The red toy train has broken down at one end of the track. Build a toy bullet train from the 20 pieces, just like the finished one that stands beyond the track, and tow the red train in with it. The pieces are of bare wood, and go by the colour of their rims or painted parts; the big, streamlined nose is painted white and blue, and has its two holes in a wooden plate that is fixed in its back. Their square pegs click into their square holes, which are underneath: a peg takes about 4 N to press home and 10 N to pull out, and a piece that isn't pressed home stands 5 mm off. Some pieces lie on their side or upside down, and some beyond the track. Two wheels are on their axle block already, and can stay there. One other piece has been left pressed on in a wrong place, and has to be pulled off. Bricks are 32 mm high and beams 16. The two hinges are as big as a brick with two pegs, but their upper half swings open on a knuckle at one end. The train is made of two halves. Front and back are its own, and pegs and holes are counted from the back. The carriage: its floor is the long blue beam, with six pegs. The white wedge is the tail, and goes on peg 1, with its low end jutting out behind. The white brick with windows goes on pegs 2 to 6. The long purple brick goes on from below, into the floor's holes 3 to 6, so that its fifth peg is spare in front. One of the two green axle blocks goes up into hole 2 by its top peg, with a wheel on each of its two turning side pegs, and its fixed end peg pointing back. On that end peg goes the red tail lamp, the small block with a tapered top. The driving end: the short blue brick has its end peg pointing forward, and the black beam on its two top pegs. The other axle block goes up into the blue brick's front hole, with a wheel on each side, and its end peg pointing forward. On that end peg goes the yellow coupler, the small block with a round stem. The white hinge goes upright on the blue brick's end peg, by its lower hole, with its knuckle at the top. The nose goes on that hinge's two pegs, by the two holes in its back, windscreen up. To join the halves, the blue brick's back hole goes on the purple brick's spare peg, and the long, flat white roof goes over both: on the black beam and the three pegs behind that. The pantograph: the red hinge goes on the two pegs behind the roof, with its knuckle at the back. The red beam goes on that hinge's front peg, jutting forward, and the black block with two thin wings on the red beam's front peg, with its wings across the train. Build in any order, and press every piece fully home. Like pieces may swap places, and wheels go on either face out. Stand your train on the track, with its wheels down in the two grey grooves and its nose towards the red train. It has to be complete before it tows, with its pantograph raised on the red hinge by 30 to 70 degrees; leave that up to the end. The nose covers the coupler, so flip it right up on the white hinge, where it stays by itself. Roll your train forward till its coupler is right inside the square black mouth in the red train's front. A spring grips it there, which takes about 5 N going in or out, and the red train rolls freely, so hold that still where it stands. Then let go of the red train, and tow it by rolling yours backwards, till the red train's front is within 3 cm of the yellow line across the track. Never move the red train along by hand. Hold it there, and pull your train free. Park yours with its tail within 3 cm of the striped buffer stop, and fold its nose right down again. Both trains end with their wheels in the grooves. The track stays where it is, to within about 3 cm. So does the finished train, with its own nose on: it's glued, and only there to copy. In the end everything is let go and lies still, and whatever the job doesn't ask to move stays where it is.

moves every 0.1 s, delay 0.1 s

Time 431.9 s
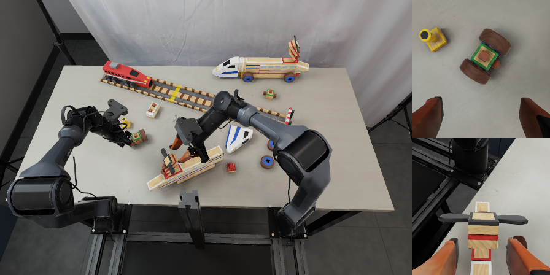C559 R470675338434567466454500589046 L418692368509595530582510443071

L497515510494524501500
L497515510494524500500
L496516509495525498500
L497516508496523498500
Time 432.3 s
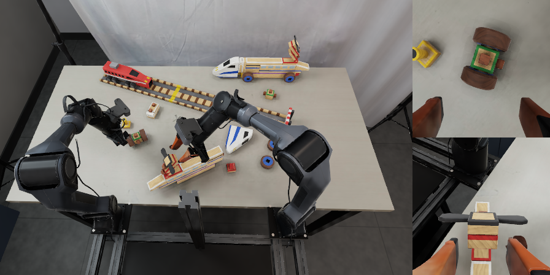C559 R470675339434567467455500589046 L416698373514597521564507423071

L499511505497517498500
L501509503498512498500
L501508502498508498500
L502509501498506498500
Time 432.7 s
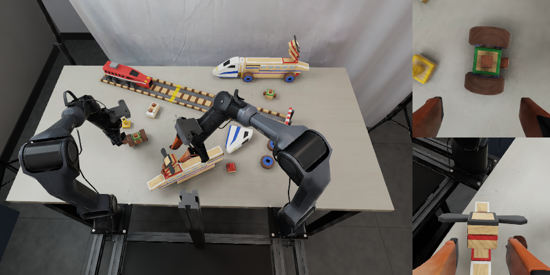C559 R470675339434567467455500589046 L415702375518597515549504413071

L502508501499505498500
L502507502499504498500
L501507503499504499500
L501508503500504499500
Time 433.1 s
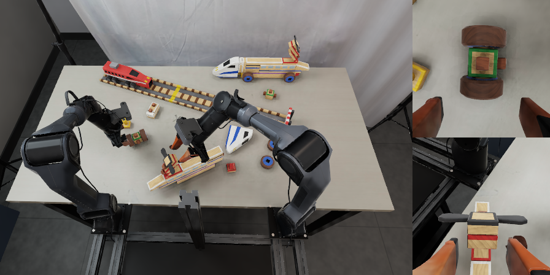C559 R470675339434567467455500589046 L415705375521597511544501410071

L501505503500503499500
L501501503
hold
hold
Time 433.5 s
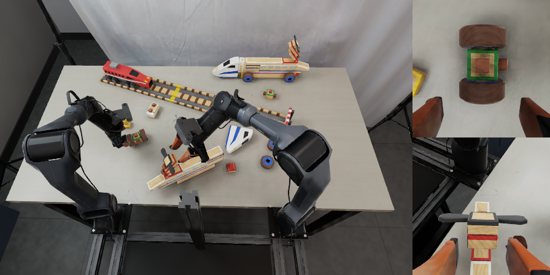C559 R470675339434567467455500589046 L415707375521597510541501409071

hold
hold
hold
hold
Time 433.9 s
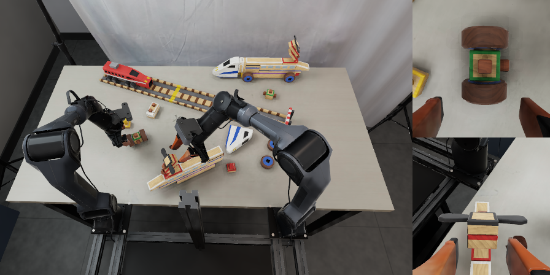C559 R470675339434567467455500589046 L415707376521597511541501409071

hold
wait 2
L502509500
L504515501
L505518501
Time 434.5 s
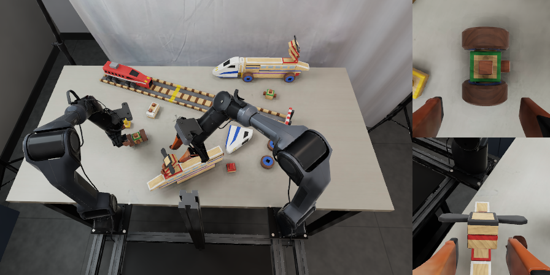C559 R470675339434567467455500589046 L415708376522597511541501409071

L504518501500501500500
L505515500
L505511499
L505510498
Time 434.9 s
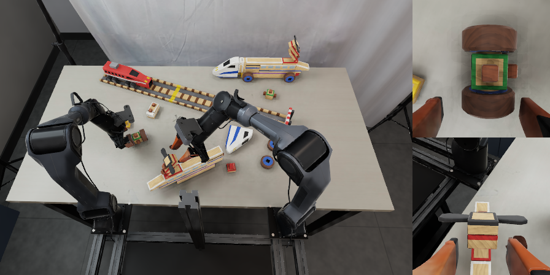C559 R470675339434567467455500589046 L416713377522597511541501409071

L505510498
L505511498
L505510498
L505508498
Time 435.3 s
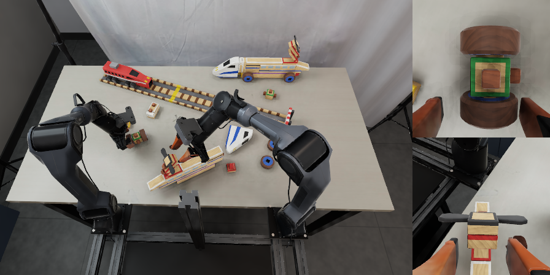C559 R470675339434567467455500589046 L417715377522597511541501409071

L504506497
L504504497500501501495
L503503497500501501495
L503503497500501500469
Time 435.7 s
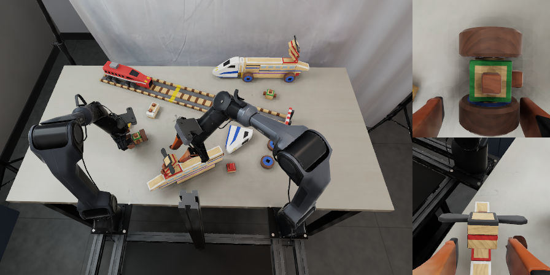C559 R470675339434567467455500589046 L417716378522597511541501409068

L503502497500501500471
L502501497500501500484
L502501498500501500487
L502501498500501500487
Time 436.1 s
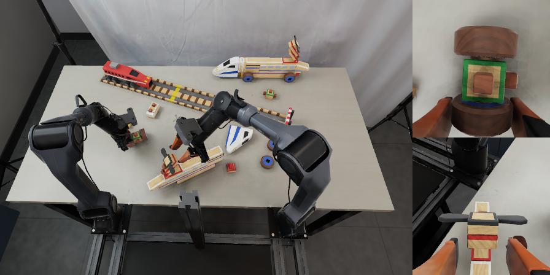C559 R470675339434567467455500589046 L417717377522597511541501409051

L502501498499500500487
L502501498
L502501498
hold
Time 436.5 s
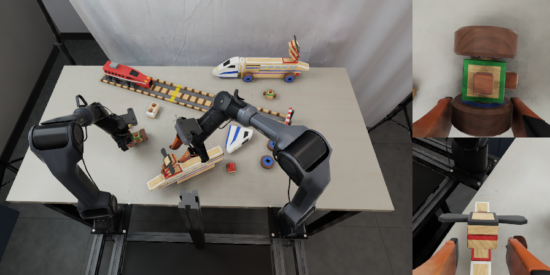C559 R470675339434567467455500589046 L417717377522597512540502409051

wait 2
R511502507499506496500 L501491500
R521504514498513492500 L502480500500501500490
R528505518498518490500 L514474505502504500490
R531507519497519490500 L523470512505507501490
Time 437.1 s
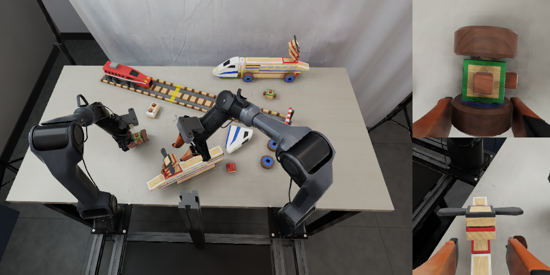C559 R473675341435570471461502592046 L419715376522597510539500408051

R526507515497515492500 L523473515506507501490
R524507513497514493500 L527478513506507501490
R524507512497515493500 L532481511505508500490
R525507512497516493500 L536483510505509500490
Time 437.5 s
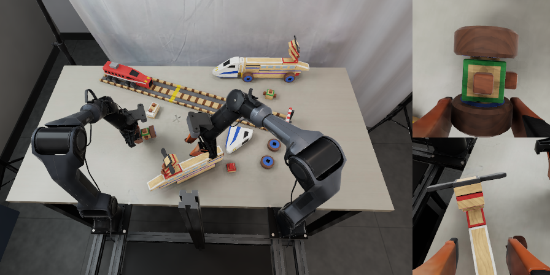C559 R481676345437575480477507597046 L429710378523597511530503405051

R526507513498516493500 L538486506504509500490
R526507513498516493500 L539489502503509500490
R526507512498516493500 L538491500503509500490
R527507511497516493500 L537496496502509500490
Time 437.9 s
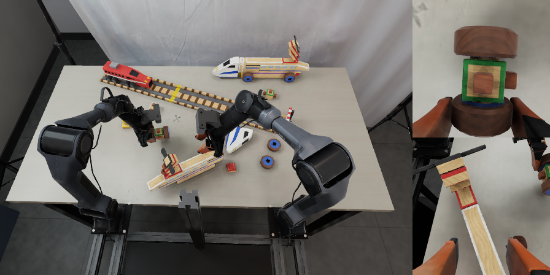C559 R489677348440579489494509599046 L443708377525596510518505402051

R528507511497517494500 L536501494500508500490
R527507510497516494500 L532503494500507500490
R530507511498519494500 L529505493500507500490
R534507512498521493500 L527506493500506500490
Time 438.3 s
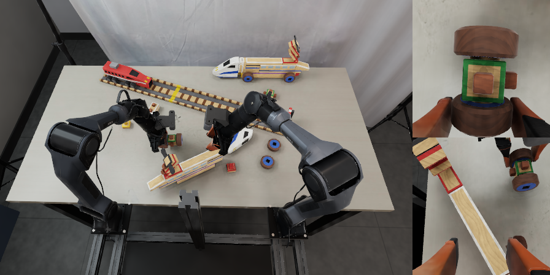C559 R497677351444583497512511599046 L455710371525597503507502400051

R538508512498523493500 L521510496500504500490
R539508512498524494500 L514512499
R539508511498524494500 L507512504
R539507510499525494500 L503511507
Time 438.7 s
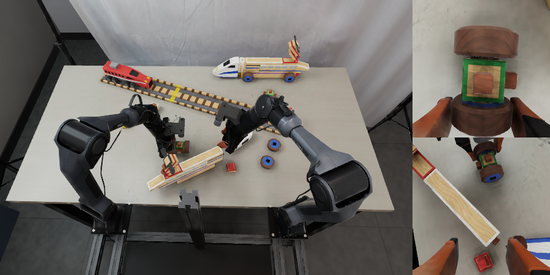C559 R508679354450586509536511593046 L461715367524597500500500400051

R539507508499525495500 L501505508
R540507507499525495500 L501501508
R540507507500525496500 L500501507
R540507506500525496500 L500500507
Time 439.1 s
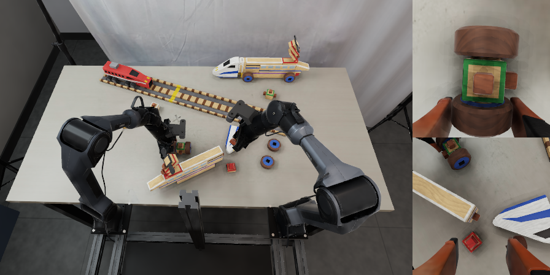C559 R520680357459589521560508580046 L462717367524597500501500400051

R539507505500525497500 L500500507
R539506504501524497500 L500501507
R539506502501524498500 L499501506
R539506501502525498500 L499500506
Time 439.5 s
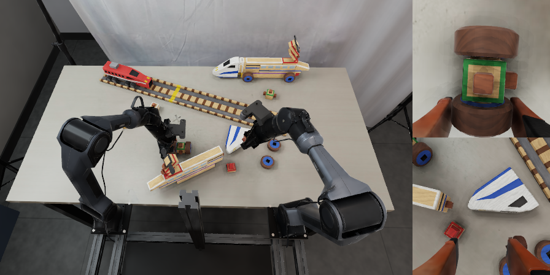C559 R532680357469590532579505561046 L462717367524597500501500400051

R539506500502525498500 L499500505
R538505499502525498500 L499500505
R527504500502517498500 L499500504
R524504499502515499500 L500500504
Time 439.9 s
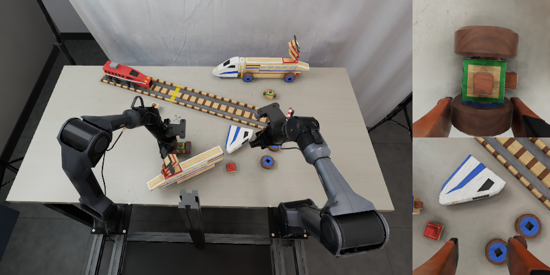C559 R543681357481589540592503539046 L462717367525597501501500400051

R524504498502514499500 L500500504
R524504498502515500500 L500500504
R518504499501511499500 L500500504
R515504499501509499500 L500500504
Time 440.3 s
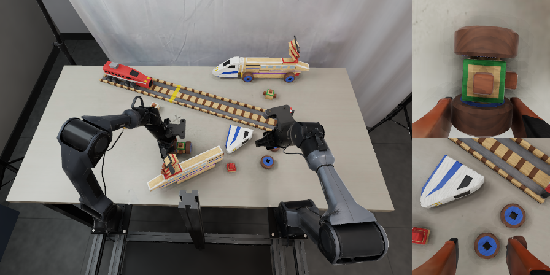C559 R549681356487588545597501525046 L462717367525597501501500400051

R514504498501509499500 L500500504
R514504498502509500500 L500500504
R514504498502508500500 L500500504
R514504499501508499500 L500500504
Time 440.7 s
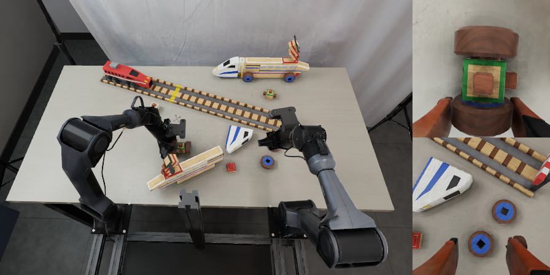C559 R552682355491588547599501516046 L462717367525597501501500400051

R513503499501508499500 L500500504
R512503498501507499500 L500500504
R509503499501505499500 L500500504
R506504499 L500500504
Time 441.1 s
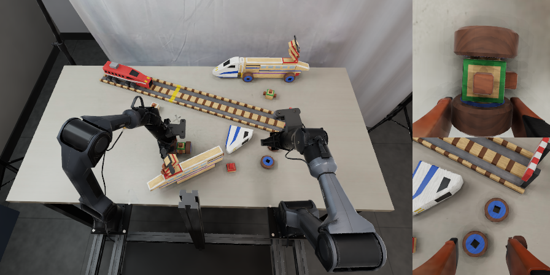C559 R555682355495587549600500510046 L462717367525597501501500400051

R505504500 L500500504
R504503500 L500500504
R504503500 L500500504
R504503500 L500500504
R503502500 L500500504
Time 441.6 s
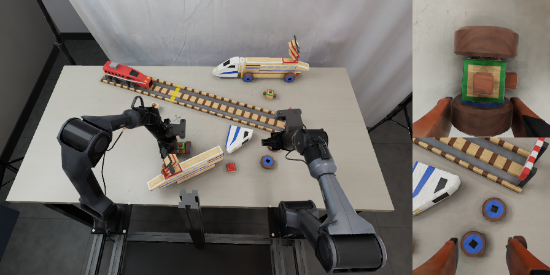C559 R556682355496587550600500508046 L462717367525597501501500400051

R502502500 L500500504
L500500504
L500500504
L500500504
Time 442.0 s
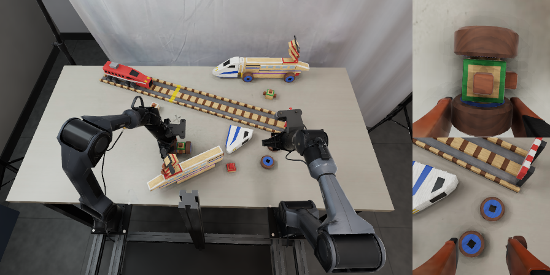C559 R557682355497587550600500508046 L462717367525597501501500400051

L500500504
L500500504
R488497509498493499526 L500500504501500500521
R477493518497485498526 L500500504501500500521
R477491518498486498513 L500500503501500500514
R472492518497483498500 L500496500
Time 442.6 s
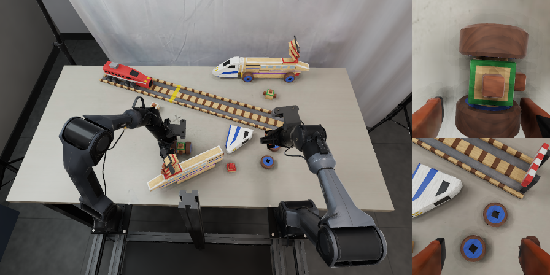C559 R554681358495587549599498514071 L462718368524597502502501400070

R466494518495481498500 L500495499
R470495515496483498500 L500495499
R467496514496483498500 L498487500
R463498514496481498500 L495478500
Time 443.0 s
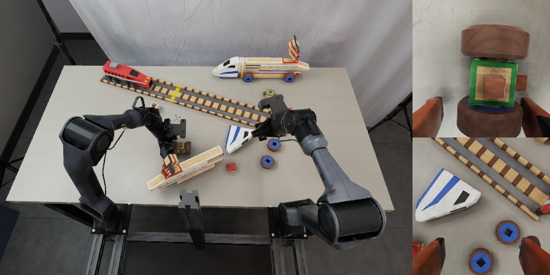C559 R546680365489589544595496531071 L462718368525597502502502400070

R466498512496483498500 L494479499
R464499511496483498500 L491474502502500501500
R462500510496483498500 L488468507505499502500
R463501509496483498500 L487467509506498502500
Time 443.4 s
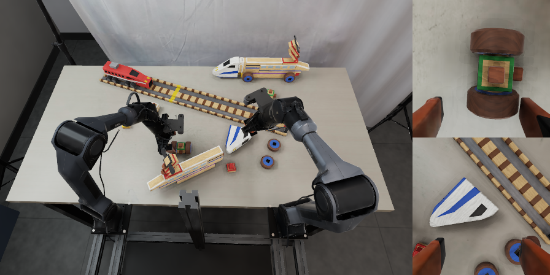C559 R536680371484591539588495548071 L461710370526597505501504400070

R462502508496483498500 L486465512509497503500
R461504506496483498500 L485465515510497503500
R459504505496482498500 L484464518512496503500
R471503502497487499500 L488475512508497502500
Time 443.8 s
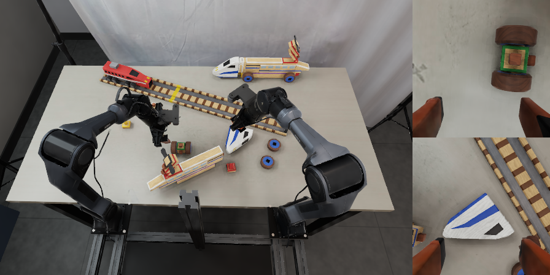C559 R525681375480592533578495562071 L457698375524596516504516401070

R471504501497487499500 L488475512509496502500
R466505500497486499500 L487471514510496502500
R460506501497484498500 L485465519513495503500
R469504498497488499500 L489474514509496502500
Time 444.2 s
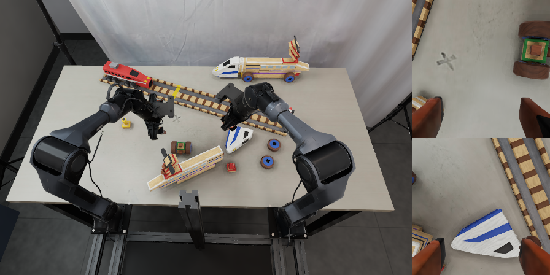C559 R515683377478593528568495573071 L454689380522593528507527404070

R469506497497487499500 L489474513509495502500
R466508496497485499500 L488470514510495502500
R459510496497483498500 L485463517513494502500
R469506494497487499500 L488473512509496501500
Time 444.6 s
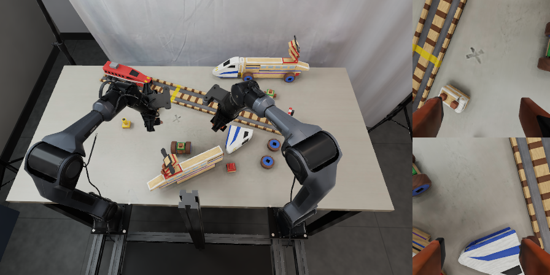C559 R506686379476594523558495582071 L451680385520590540511538408070

R469507492497487499500 L488472511509495501500
R465509491497486499500 L488469513511495501500
R458512491497483498500 L486461515513494501500
R469509491497487499500 L488471511510495501500
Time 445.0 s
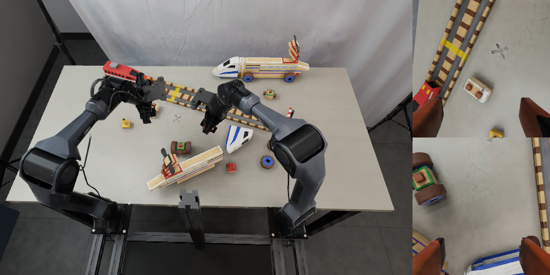C559 R496689378475595518546495589071 L448670390518584550515548414070

R469510488497487499500 L488470511510494500500
R466511487497486499500 L487467512511494500500
R460514485497483499500 L484459514513493499500
R470510486497487499500 L488469510510494500500
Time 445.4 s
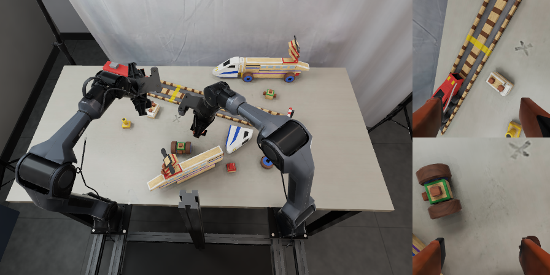C559 R486693377474596513533496594071 L445661393515578560519557420070

R470511484497487499500 L487470508510493499500
R468513482497486499500 L485469507510492498500
R462516480497484499500 L482463507512490496500
R471512482497487499500 L486470506510492497500
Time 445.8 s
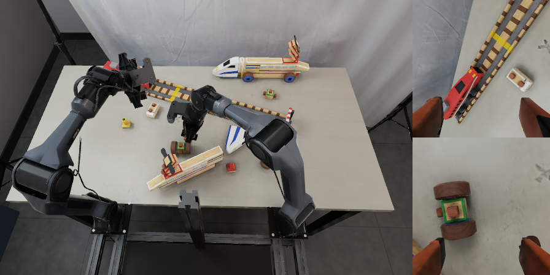C559 R476698374474596508520497598071 L441651396511572568525565428070

R473516482497488499500 L484471503509490495500
R473521482497489499500 L481471500509488493500
R475521484497490499500 L481472499509488493500
R482513488498493500500 L478472496509487491500
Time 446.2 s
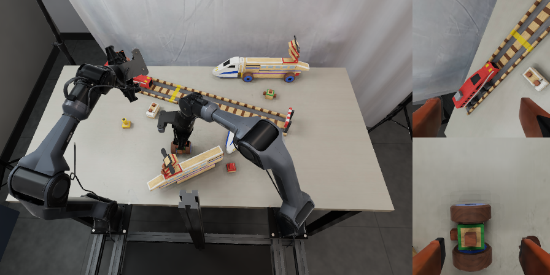C559 R467705370475597502508500600071 L436643397507566575537568437070

R488503492499496501500 L474472494510485489500
R493498496500497502500 L472473491510482487500
R493496496 L471476489509482486500
R493497496 L473487485507482485500
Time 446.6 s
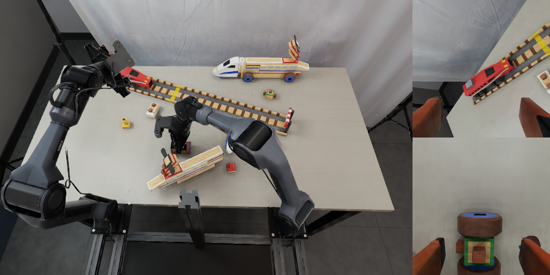C559 R465708368476597500504501600071 L428635394502558581555568451070

R494497496 L475496482505482484500
R495497496 L481513480500484484500
R497498497 L486526480497486484500
R498499498 L491524485497491488500
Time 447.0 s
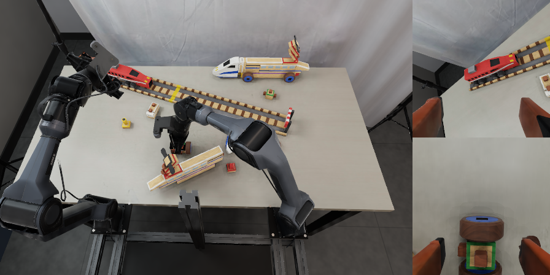C559 R464708368475597500503501600071 L420635389496557582574558464070

L496527486495493489500
L500531485494493488500
L501534484493493487500
L501537482492493487500
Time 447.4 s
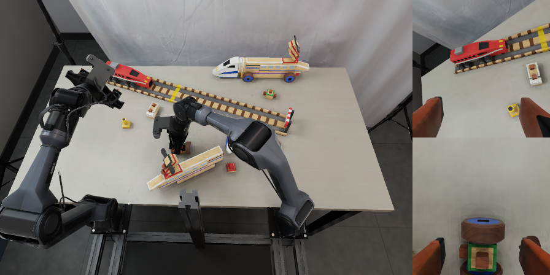C559 R463708367475597500502501600071 L418645383495564577582546467070

L502538482492493488500
L503536482492493488500
L503536481492492488500
L503536481491492488500
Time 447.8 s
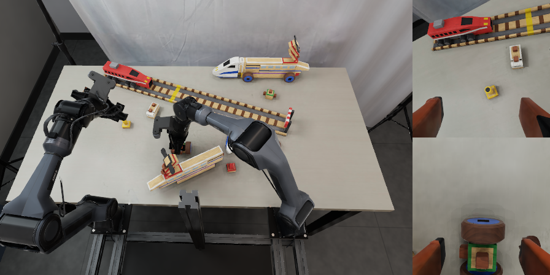C559 R463708367475597500502501600071 L418657377498572569589532469070

L503535481492492489500
L503536480491492489500
L503535480491491489500
L503531481492492490500
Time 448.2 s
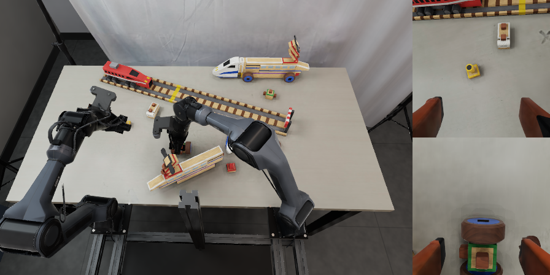C559 R463708367475597500502501600071 L419669370501580560595519474070

L502521487495494493500
L502517489496494494500
L502515490496495495500
L502515491496495495500
